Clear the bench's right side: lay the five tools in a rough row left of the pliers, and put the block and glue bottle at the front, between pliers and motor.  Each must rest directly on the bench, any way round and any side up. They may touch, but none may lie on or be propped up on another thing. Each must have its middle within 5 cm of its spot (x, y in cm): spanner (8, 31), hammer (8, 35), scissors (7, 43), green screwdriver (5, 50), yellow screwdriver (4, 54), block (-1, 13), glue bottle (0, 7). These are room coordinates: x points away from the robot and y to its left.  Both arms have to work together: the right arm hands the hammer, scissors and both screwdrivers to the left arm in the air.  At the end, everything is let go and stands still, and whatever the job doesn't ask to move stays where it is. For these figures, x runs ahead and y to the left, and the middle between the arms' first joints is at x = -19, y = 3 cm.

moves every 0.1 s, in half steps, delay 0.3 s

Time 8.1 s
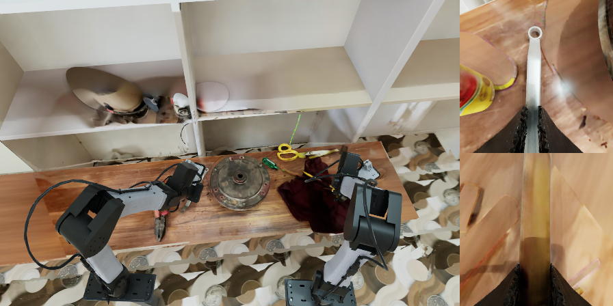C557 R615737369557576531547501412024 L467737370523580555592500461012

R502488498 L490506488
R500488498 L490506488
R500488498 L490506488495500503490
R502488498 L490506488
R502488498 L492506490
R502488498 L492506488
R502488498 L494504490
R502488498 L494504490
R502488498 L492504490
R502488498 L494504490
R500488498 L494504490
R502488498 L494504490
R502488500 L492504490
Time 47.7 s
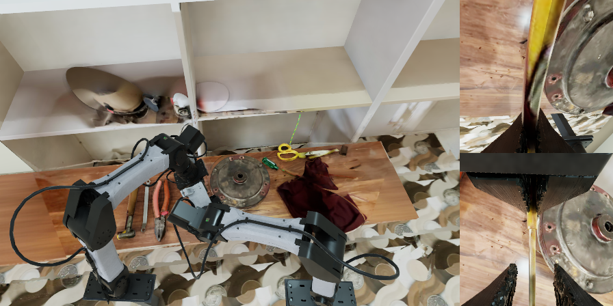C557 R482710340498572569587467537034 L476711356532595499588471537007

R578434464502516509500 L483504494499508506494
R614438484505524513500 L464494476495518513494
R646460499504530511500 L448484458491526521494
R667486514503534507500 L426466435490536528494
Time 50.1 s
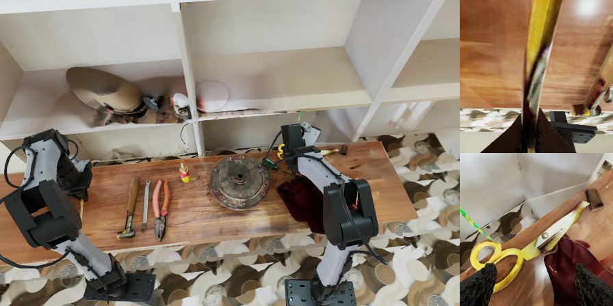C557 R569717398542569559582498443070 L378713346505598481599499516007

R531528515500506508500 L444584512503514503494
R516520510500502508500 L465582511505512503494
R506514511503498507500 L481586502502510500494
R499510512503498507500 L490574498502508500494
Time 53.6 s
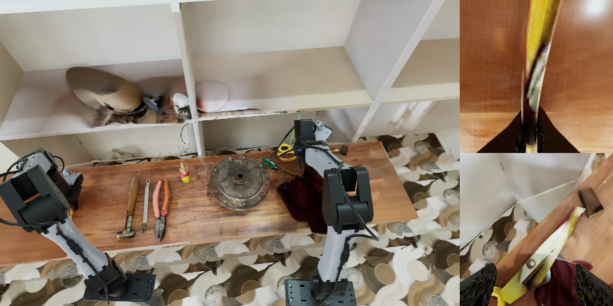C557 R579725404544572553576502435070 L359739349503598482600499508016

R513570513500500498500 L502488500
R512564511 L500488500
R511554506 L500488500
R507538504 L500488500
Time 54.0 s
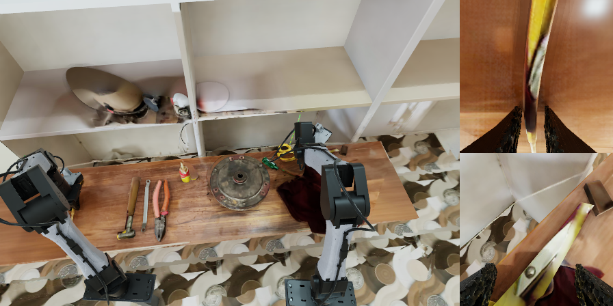C557 R581732406545572553575502434070 L359739349503598482600499508023

R506526501 L500488500
R503520497 L502488500
R501516494497496497500 L502488500
R502514492497496497500 L502488500
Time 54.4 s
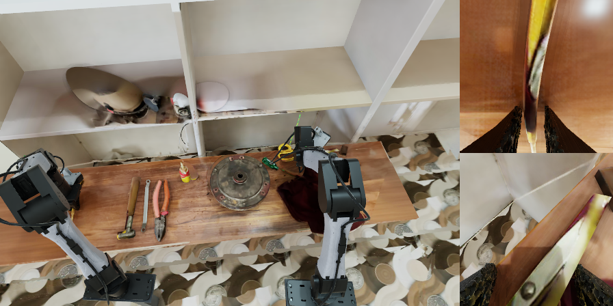C557 R582739409545572553574503433070 L359739349503598482600499508023

R500514490495496497500 L500488500
R502514490495496497500 L502488500
R500514490495496497500 L500488502
R500514490495496497500 L499488504
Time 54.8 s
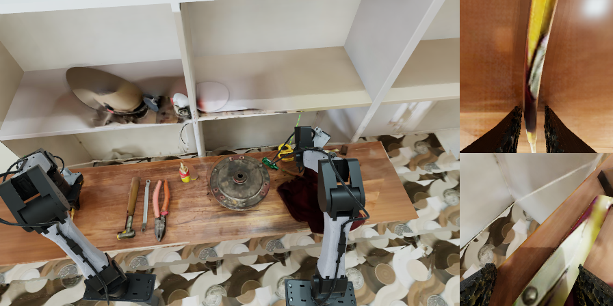C557 R582739409545572554574503433070 L359739349503598482600499508023

R500514490497496497500 L499488504
R500514490497496497500 L499488504
R500514490495496497500 L499490504
R501516488495496497500 L497490503
R501516488495496497500 L499488504
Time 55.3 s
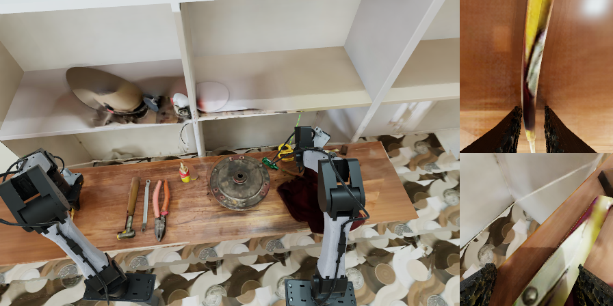C557 R582739409545571554574503433070 L359739348503598482600498508023

R501516488495496497500 L499490504
R501516488495496497500 L499490504
R501516488495498497500 L499488504
R501520486495498497495 L499490504
R501522486493498494495 L499490504
R501522486493500494500 L499490504
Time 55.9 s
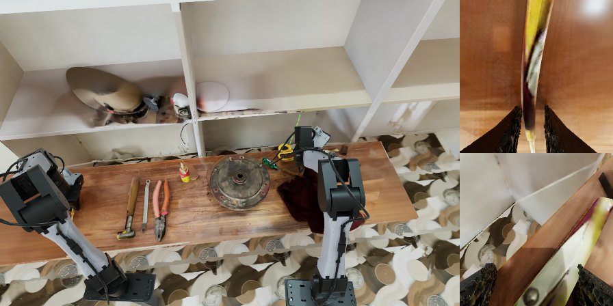C557 R582739410545571554575503434070 L359739348503598482600498508023

R501522486493500496500 L499490504
R499522485493500496500 L499490504
R499522485493500496500 L499490504
R499522485492500498500 L499490504
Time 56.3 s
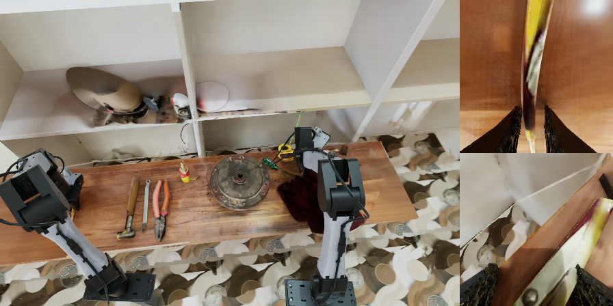C557 R583739410545571554576502434066 L359739348503598482600498508023

R501522484492500498500 L499492504
R500522484492500498500 L500494502
R500522484492500498500 L500494502
R500522484492500498500 L500496502
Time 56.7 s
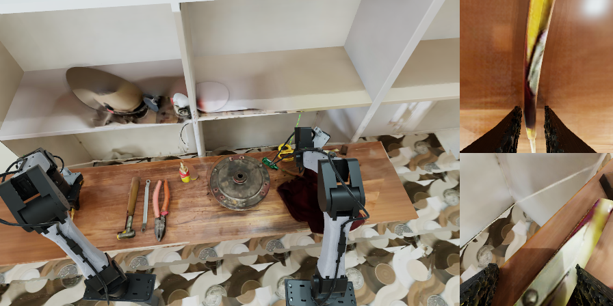C557 R583739410545571555576502435066 L359738349503598482600498508023

R500522484492500498500 L500496502
R500522484492500498500 L500496502
R500522484492500498500 L500496502
R500522484492500498500 L500496502
R500520484492500498500 L500496502
R500520484492502500500 L500496502
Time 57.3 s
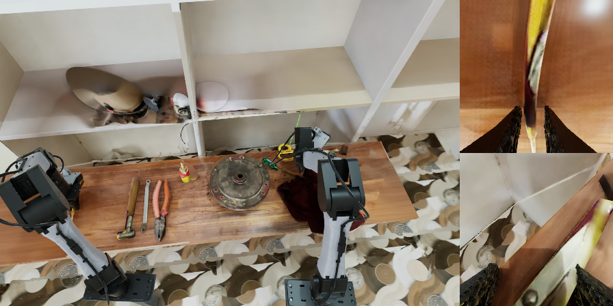C557 R583739410545570555576502435066 L359738349503598482600498508023

R500520484492502500500
R500520484492502500500
R501520484492500500500
R501520484492502500500
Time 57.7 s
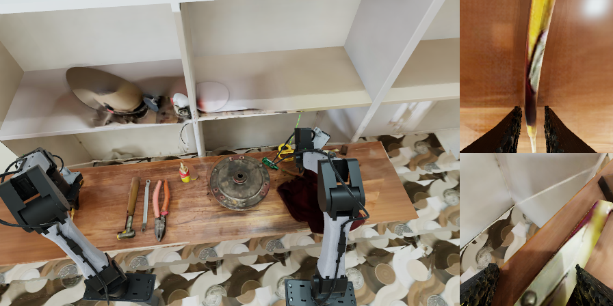C557 R583739410546569555576502435066 L359738349503598482600499508023

R501500484490502500500
R501482484490500500500
R502482482490500500500
R501480484492502500500
R499488485492502500500
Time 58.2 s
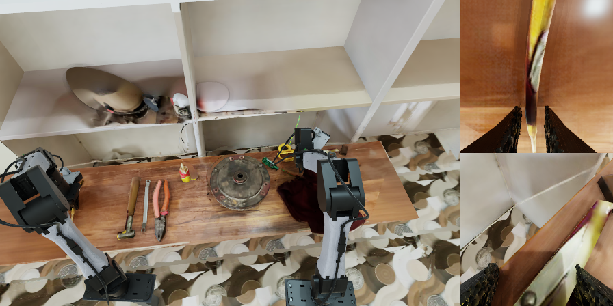C557 R583739410546569555576502435066 L359737349503598482600499508023

R499498485492502500500
R499506485492502500500
R501516484492502500500
R501514484492502500500
R501516484492502500500
R502516482490502500500
R502516482490502500500
R502516482490502500500
R502516482490502500500
R502516482490502500500
R501516484492502500500
R501514486492502500500
R501514486492502500500
R501514486492502500500
R501514486494500501500
R501514486494500501500
R501512486494500501500
R499514487494500501500
R499514487494500501500
R499514487494500501500
R499512487494500501500
R499512487494500501482
R501512488494500501482
R498512491495500503490
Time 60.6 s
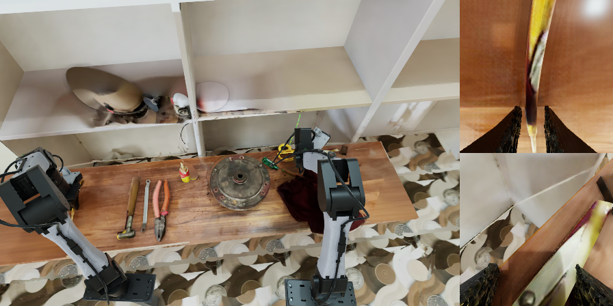C557 R583740410547569555576501435066 L359737349503598482600499508023

R496512491493498503500
R493512492493498503500
R495512493493498503500
R496512491493498503483
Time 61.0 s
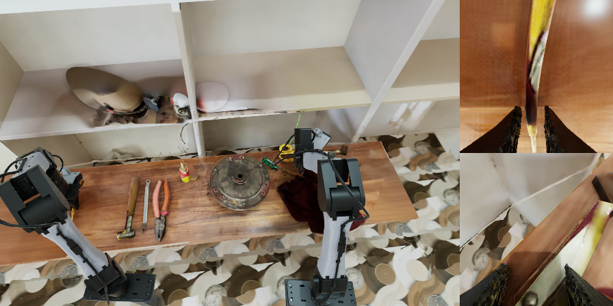C557 R584740409548569554575500433049 L359737349503598482600499508023

R496512491493498503483
R493512492493496503490
R492514492491494502500
R492514492491492502500
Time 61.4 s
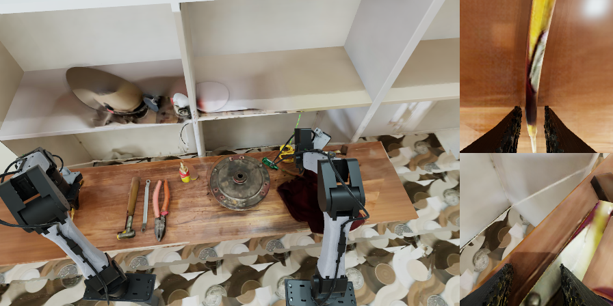C557 R584739409549569554574501432039 L359737349503598482600499508023

R493516492491492502500
R492514492491492502464
R492516492491492502490
R488520487487490503477
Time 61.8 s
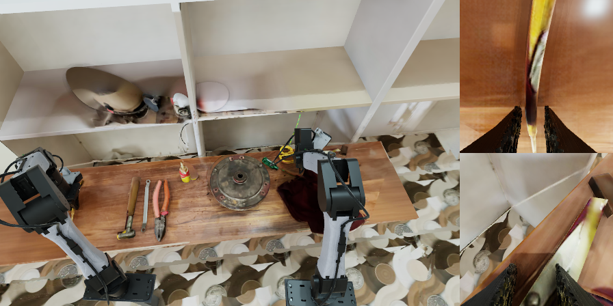C557 R584739409549568554573502432035 L359737349503598482600499508023

R490520488487490503478
R488520487487490503478
R488520487487490501490
R488512487487490503490
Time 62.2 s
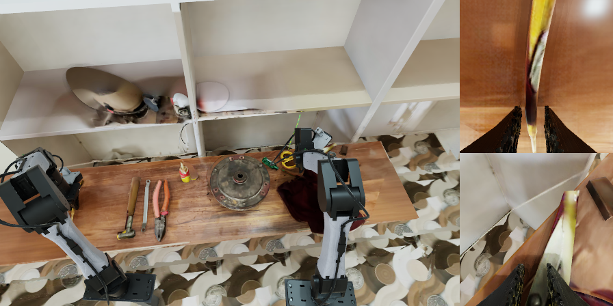C557 R585738410550567555572503431022 L359737349503598482600499508023

R488502487487490503490
R490502488487490503490
R488502487487490501490
R488502487487490503490
R488502489487490503490
R488502487487490503490
R488502487487490503490
R488502487487490503490
R488502487487490503490
R488502489487490503490
R488502489487490501490
R490504490489492502490
R492504492489492502490
R492504492489492502490
R492504492491492502490
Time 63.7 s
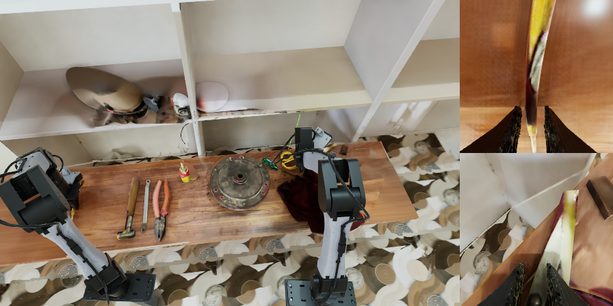C557 R585738409549568554573502431022 L359737349503598482600499508023

R492504492491492502490
R492504492491492502490
R492504492491492502490
R492504492491492502490
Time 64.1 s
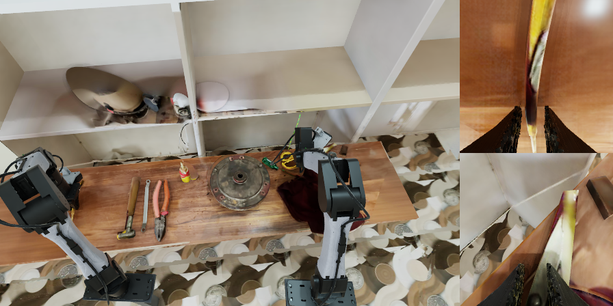C557 R585738409549568554573501431022 L359737349503598482600499508023

R492504492491492502490
R492504492491492502490
R491504494493494503490
R493504494496496501490
R495504495
R495504497
R495504497
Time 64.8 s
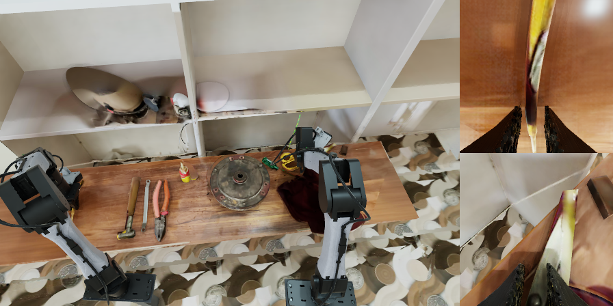C557 R584738408548570553574500433021 L359737349503598482600499508023

R495504497
R495504497
R495504497
R495504497
R495504497
R495504497
R497504497
R495500495
R495496493
R496484489
R499472487
R502458482500504500490
R507444485506508499493
R525434479511520498500
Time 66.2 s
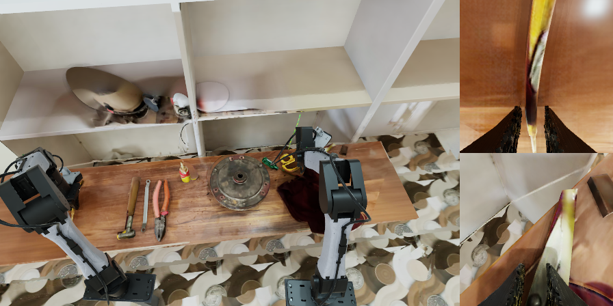C557 R584738407546572552575499434014 L359737349503598482600499508023

R539426480519532496500
R500500500500500500500
R500500500500500500500
R500488516508500500500
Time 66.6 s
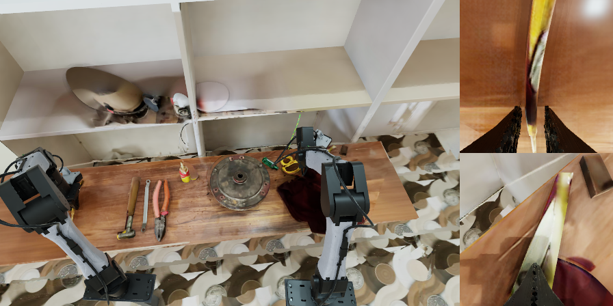C557 R583739399545579543576492436000 L359737349503598482600499508023

R506486518510504500500
R504486517512504501500
R503490513508504500500
R501496504504502501500
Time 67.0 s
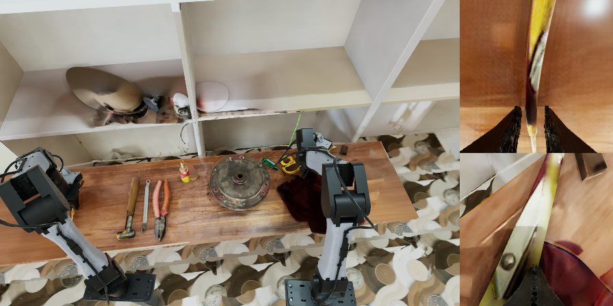C557 R583740396545581538576487437000 L359737349503598482600499508023

R500500500502502500500
hold
hold
hold
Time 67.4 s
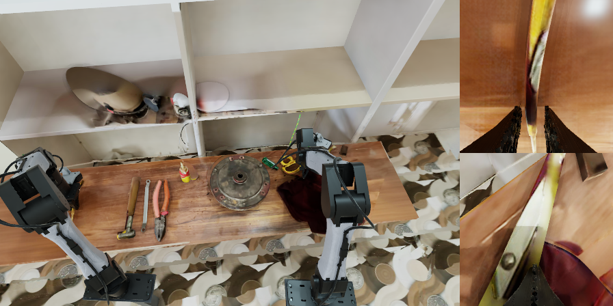C557 R583740396545581538577487438000 L359737349503598482600499508023

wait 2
R502496500504508501500
R502490500508514500500
R504476501515526499500
R503464503522538495500
R503446507530550492514
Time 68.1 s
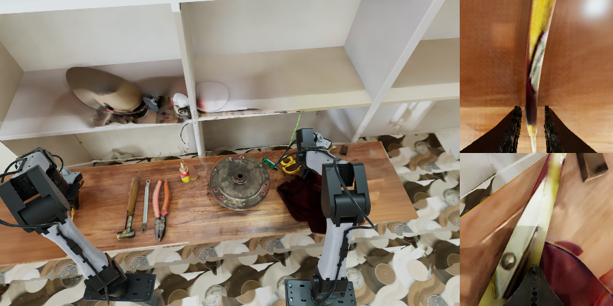C557 R583740396545581538577486438000 L359737349503598482600499508023

R503428515539560488508
R504414529550558486514
R502400548561554485507
R499404559562544487522
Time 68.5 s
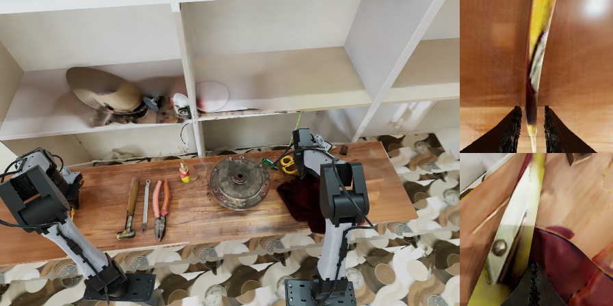C557 R582740392549582531569485430006 L359737349503598482600499508023

R496408567562534489516
R495426577557526490524
R496438585556520490517
R497452589551518491511
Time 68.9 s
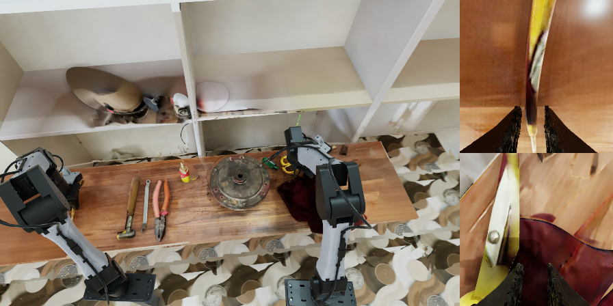C557 R580735389556579526555488418027 L359737349503598482600499508023

R498464592547516490500
R499462588547514490500
R500454586547512490500
R501444580547512490500
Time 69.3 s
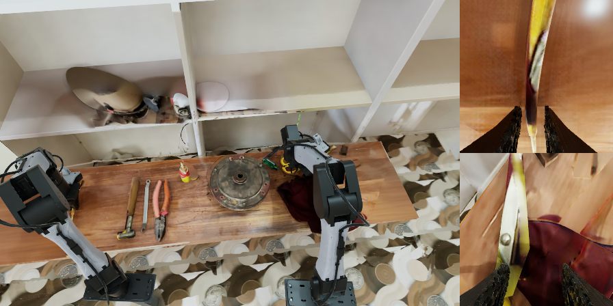C557 R578735392557577527552492415048 L359737349503598482600499508023

R501440578549512490500
R502440574547512490500
R503440572547512490500
R505440573547512490500
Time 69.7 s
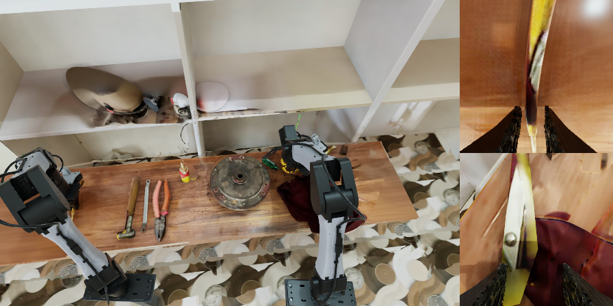C557 R578738393558577526551491415049 L359737349503598482600499508023

R505442573547512490500
R505442573547512490500
R503440572547512490500
R503442572547512490500
R503442572547512490500
R505442573547512490500
R505442573547512492500
R503442572547512492500
R500500500500500500500
hold
R500496508
R502494509506502499500
R501496506
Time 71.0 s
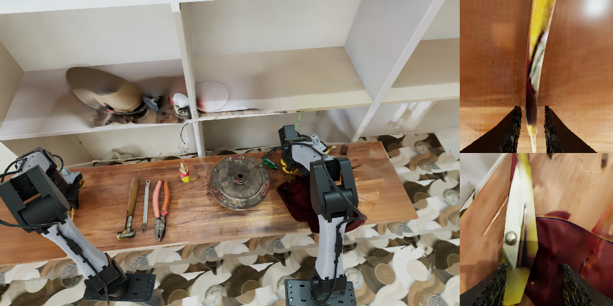C557 R577738393558578526551490415049 L359737349503598482600499508023

R500498502502500498500
R500500500500500500500
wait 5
R501492504506502499500
R502482509513504499500
R506460520526508495500
R508438530539512492500
R511416543554516489500
R513392560569520484500
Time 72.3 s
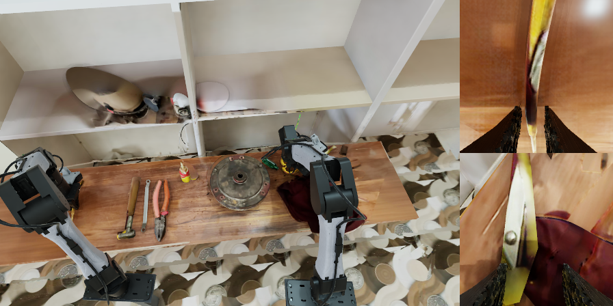C557 R577738393557578526552489415049 L359737349503598482600499508023

R512380574575520484500
R510372584581520485500
R504386585572516489500
R502404576561512493500
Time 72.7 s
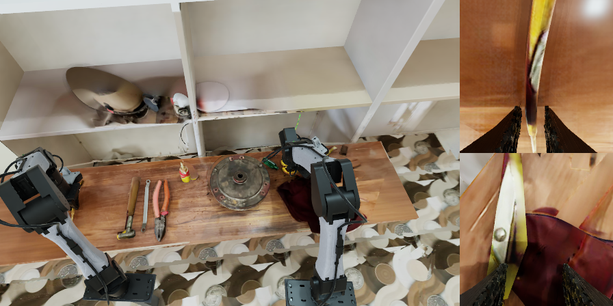C557 R578737390559576525550489414049 L359737349503598482600499508023

R499424569548510496500
R495434569541506499500
R495436569541506499500
R494440572541506501500
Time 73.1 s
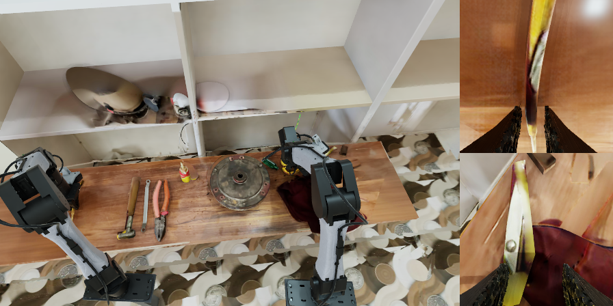C557 R579734392562573530549494413049 L359737349503598482600499508023

R497442569539506498500
R498442567539506498500
R500444566540508496500
R500444566540508496500
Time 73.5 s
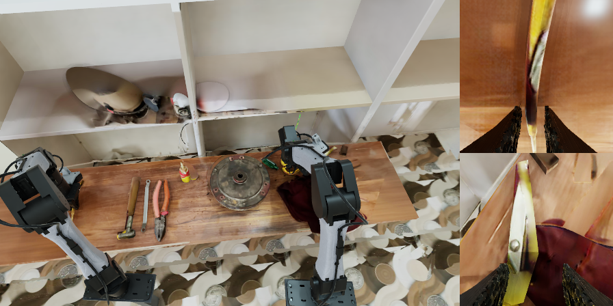C557 R578734393560574530549496413049 L359737349503598482600499508023

R500442566540508496500
R500444566540508496500
R500444566540508496500
R502444566540508496500
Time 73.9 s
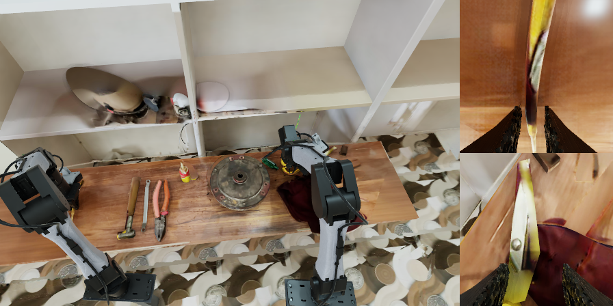C557 R578734393560574530550496413049 L359737349503598482600499508023

R502444566542508495500
R501442568542508495500
R502444566542508495500
R501444568542508495500
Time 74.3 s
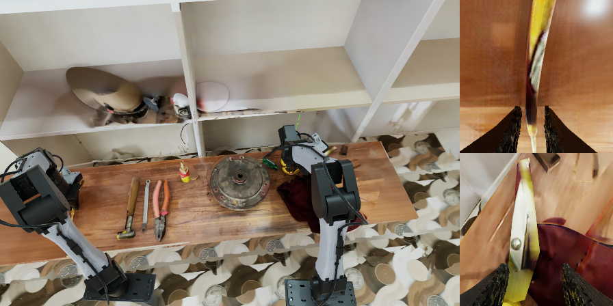C557 R578734393560575530550495413049 L359737349503598482600499508023

R502444566542508495500
R500500500500500500500
hold
R501496506
R504482528517504496500
R505474542526506495500
R507474544528506496500
R505474544528506494500
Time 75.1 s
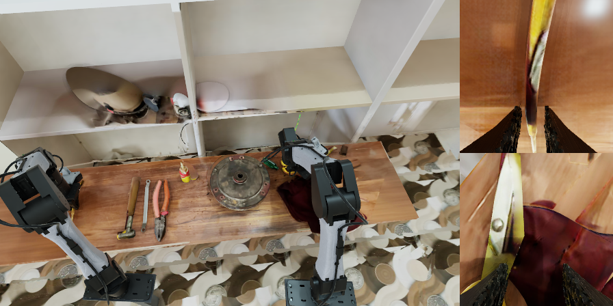C557 R577737388557579523552487416049 L359737349503598482600499508023

R505480534521504496500
R501492513509502498500
R500500502502500500500
R501496506
R502490521511502498500
R504486529517504498500
